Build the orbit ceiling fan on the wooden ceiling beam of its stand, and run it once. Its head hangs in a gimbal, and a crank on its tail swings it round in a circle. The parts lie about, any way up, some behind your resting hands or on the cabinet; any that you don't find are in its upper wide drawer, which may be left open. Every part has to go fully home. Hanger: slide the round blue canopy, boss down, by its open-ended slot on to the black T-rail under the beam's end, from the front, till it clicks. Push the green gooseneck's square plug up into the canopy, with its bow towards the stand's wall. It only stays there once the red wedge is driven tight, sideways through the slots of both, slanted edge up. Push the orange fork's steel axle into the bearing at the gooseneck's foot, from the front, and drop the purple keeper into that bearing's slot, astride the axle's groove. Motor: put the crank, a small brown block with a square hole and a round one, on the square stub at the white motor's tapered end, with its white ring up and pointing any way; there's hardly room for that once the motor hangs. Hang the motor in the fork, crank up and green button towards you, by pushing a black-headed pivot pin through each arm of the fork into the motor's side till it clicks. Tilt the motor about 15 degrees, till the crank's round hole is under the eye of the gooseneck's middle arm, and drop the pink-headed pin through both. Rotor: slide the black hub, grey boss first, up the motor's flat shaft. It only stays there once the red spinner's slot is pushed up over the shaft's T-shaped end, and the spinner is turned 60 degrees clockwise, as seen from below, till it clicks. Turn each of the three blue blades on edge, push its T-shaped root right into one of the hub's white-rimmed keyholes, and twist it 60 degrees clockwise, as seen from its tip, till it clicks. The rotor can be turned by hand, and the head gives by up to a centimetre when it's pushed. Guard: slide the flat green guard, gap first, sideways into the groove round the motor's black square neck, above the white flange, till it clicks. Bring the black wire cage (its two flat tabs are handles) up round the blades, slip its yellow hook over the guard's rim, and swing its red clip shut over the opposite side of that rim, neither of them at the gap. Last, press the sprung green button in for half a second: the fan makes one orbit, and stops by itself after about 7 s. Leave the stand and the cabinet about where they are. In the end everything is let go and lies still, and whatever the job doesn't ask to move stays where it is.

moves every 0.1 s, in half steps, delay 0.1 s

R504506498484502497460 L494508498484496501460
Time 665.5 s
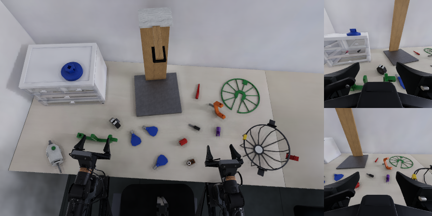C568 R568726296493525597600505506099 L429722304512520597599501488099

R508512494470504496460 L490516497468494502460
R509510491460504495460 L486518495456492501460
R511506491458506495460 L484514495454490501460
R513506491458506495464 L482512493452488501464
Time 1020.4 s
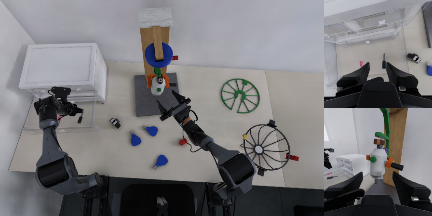C568 R505708349441496581581503559080 L393725338494595529599509490044

L505514492492502497500
L505514492494500496500
L504514494494500498500
L504512494
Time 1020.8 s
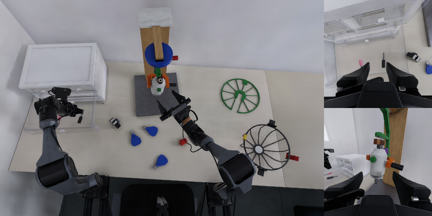C568 R505708349441496581581503559080 L393726337494596527599509490044

L504512494
L504512494494500498500
L504512494
L504512494
L506512494
L504512494
L504512496
L504510496
L511524485488502495500
L524548464473504488500
L529556456467506484500
L524544464473504488500
L517524481486504493500
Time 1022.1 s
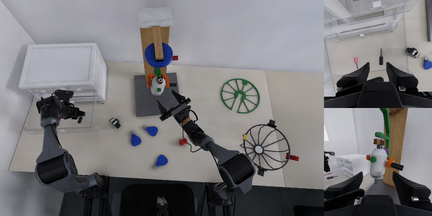C568 R505708349441496581581503559080 L395732333500599515599502489044

L511512491494502496500
L510508495
L508508496
L508508496
L508508496
L506508496
L506508496
L506508494
L506508494
L506508496
L506508496
L506508496
R487502513498500506500 L506508494
R472502528497502512500 L506508496
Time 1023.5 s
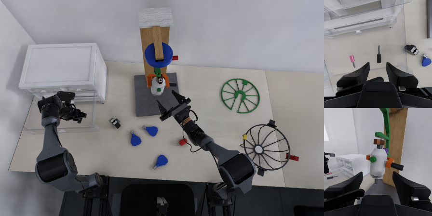C568 R505708349441496581581503559080 L396732332500599514599502488044

R464500538497502514500 L506508496
R466494536497502514500 L506506496
R476492526499500510500 L506506496
R481492521499500508500 L506506496
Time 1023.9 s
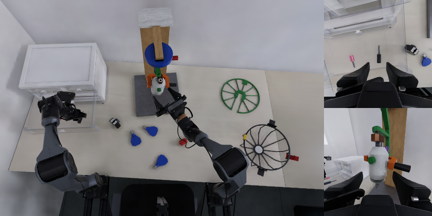C568 R500709355443494582581510557080 L396733332500599514599501488044

R481496519 L506506496
R483498519 L506506496
R487500515 L504506498
R487500513 L504506498
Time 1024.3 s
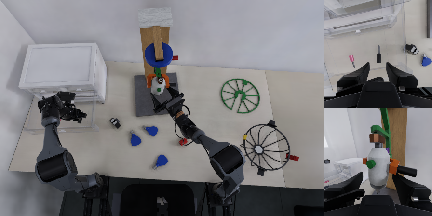C568 R498708358443493582581511557080 L396733332500599513599501488044

R487500513 L504504498
R487498515 L504504498
R487500515 L504504498
R491500511 L504504498
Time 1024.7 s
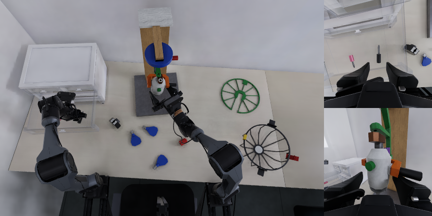C568 R496708360443493582581512557080 L396733332500599513599501488044

R492500506 L504504498
R494500502 L504504498
R496500502 L504504500
R496500502 L504502500
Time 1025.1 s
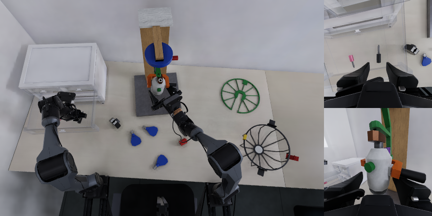C568 R496708361443493582581512557080 L397733332501599513599501488044

R496500502
R496500502
R496500502
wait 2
R502504502
R506508504500500502500
